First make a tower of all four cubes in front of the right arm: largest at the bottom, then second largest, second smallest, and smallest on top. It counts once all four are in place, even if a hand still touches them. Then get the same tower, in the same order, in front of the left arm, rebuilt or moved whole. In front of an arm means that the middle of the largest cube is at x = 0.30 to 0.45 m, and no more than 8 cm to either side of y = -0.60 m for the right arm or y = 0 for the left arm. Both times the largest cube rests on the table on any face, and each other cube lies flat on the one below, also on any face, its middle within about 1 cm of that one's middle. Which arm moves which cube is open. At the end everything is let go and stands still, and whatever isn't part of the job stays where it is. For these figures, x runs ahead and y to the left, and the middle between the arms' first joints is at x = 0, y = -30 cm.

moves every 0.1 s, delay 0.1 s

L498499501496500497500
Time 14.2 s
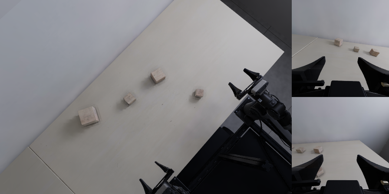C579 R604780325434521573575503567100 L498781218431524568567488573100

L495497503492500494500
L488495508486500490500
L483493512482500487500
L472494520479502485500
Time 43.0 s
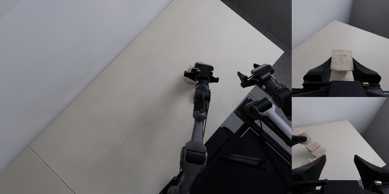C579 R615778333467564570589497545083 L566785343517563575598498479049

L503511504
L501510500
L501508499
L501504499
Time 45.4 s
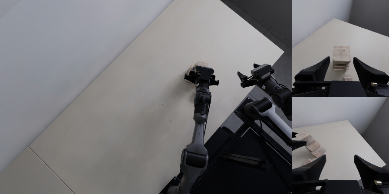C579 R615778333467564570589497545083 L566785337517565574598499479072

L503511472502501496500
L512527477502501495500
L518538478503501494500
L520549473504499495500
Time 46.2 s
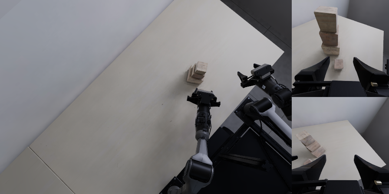C579 R615778333467564570589497545083 L573805315520559578598494479072

L489526481502494505500
L492516489501496503500
L495510495500497502500
L497508499
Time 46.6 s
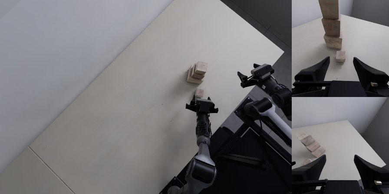C579 R615778333467564570589497545083 L571811309514556582599498485072

L497508500
L498508499
L498508499
L498506499
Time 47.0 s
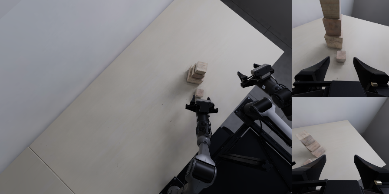C579 R615778333467564570589497545083 L570812309513556582599498486072

L499504500
hold
hold
hold
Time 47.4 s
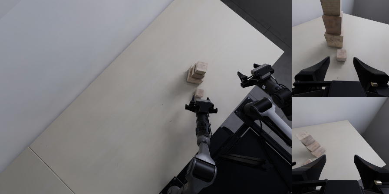C579 R615778333467564570589497545083 L570814309512557581599499486072

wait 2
L501506509500501500493
L501512517500501500493
L503519524
L503523527
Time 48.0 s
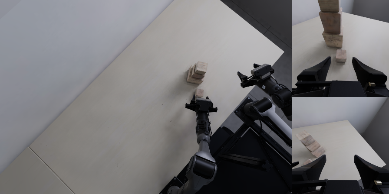C579 R615778333467564570589497545083 L571817312512558581599499485066

L502521524
L501516519
L500507512
L500500507
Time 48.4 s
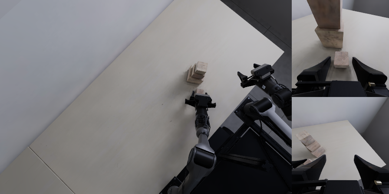C579 R615778333467564570589497545083 L572825318513558580599499485066

L500497505
L500496504
L500497504
L499497503
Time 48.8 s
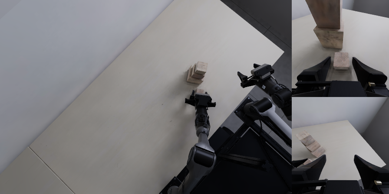C579 R615778333467564570589497545083 L572825319513558580599499485066

L499498502
L499499501
hold
hold
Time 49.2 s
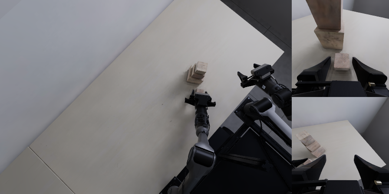C579 R615778333467564570589497545083 L572825319513558581599499485066

hold
L500499501501500500460
L500499500501500500460
L500499500501500500460
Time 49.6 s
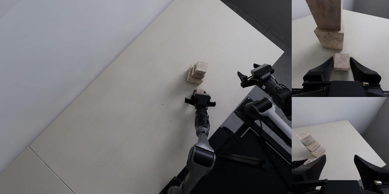C579 R615778333467564570589497545083 L572825320513557581599499485044

L500500500500500500463
L500501500500500500463
L500500500500500500463
L499490498
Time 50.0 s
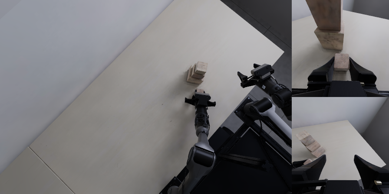C579 R615778333467564570589497545083 L572824320513557581599499485038

L499480496
L502460496499502498490
L505445498498505496490
L504439498497506495490
L502438499497507495490
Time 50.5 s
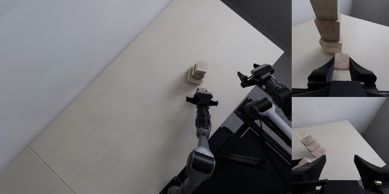C579 R615778333467564570589497545083 L573812319517557581598496482038

L499444498497506497490
L496451497497505499490
L490448502498503502490
L486441507498501503490
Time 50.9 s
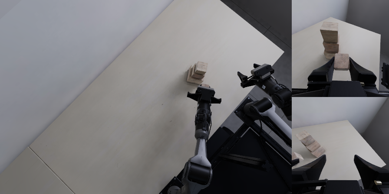C579 R615778333467564570589497545083 L572794320523558578597492477038

L485442518500499504490
L487446526501498505490
L493462526502498504490
L497478523501498503490
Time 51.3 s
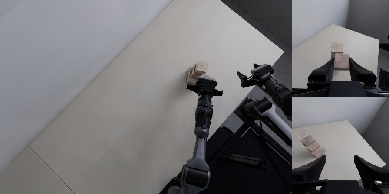C579 R615778333467564570589497545083 L568775328521557580597497477038

L499494513
L500501505
L500502500
hold
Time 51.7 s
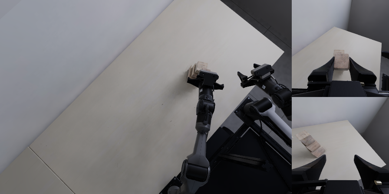C579 R615778333467564570589497545083 L567771332518556580598499478038

hold
hold
hold
hold
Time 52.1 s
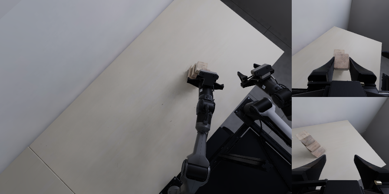C579 R615778333467564570589497545083 L567771332518557580598499478038

L500501510
L500502520
L499504525
L498506525
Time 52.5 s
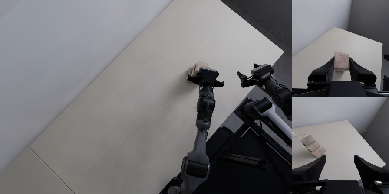C579 R615778333467564570589497545083 L568771335518557580598499479038

L498508520
L499508515
L500509509
L500509504
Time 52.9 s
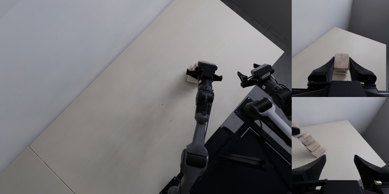C579 R615778333467564570589497545083 L567774343518557580598500479038

L500507502
L500506501
L500504501
L500504501
